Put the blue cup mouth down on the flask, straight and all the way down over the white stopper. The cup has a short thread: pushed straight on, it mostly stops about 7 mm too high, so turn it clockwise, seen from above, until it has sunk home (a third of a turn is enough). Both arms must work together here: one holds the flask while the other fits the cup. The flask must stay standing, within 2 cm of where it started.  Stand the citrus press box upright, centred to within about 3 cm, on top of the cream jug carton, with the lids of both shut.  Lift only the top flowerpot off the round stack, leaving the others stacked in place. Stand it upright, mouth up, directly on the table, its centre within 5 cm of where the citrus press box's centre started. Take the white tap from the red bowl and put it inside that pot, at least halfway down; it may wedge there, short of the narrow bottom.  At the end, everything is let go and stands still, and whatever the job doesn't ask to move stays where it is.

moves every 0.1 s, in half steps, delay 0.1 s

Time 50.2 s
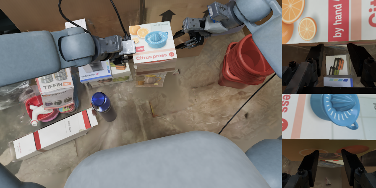C574 R529691356437577502486486598036e626649280 L492693351546580537514535407036e401578278

R478516533e484490532 L523504541501504494500
R479524527 L524512535503504494500
R477526512 L523516518501504494500
R479524502 L525514509501504494500e501528514
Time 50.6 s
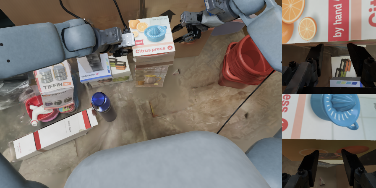C574 R528696364436577502486486598036e623648286 L492697359547580537514535407036e403582282

R481516494e499494506 L524508502501504494500e499522508
R481512492e503488505 L527500499501502494500
R481500490 L525492496501502494500
R478496488 L523492494501504494500
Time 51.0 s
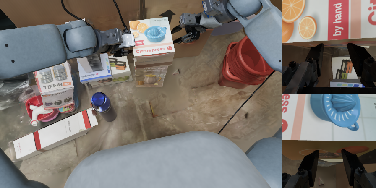C574 R529700365437577502486486598036e622648286 L492700360547580538514536408036e403585284

R478494488499496506500 L523492494
R478494488499496506500 L523492494
R478492488497496506500 L521492494
R478494488497496506500 L521492494
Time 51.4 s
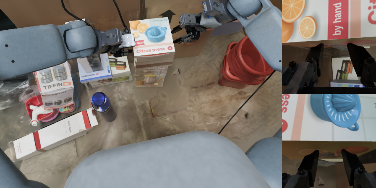C574 R529700366437577502486486598036e622647286 L492700360547580538513536408036e403585284

R476494487 L521492496
R476494487 L521492496
R476494487 L521492496
R476494487 L521492496
R476494487 L521492496
R476492487 L521492496
R476494487 L521492496
R479494490 L517494495
R485496491 L513494496
R493496495 L505496497
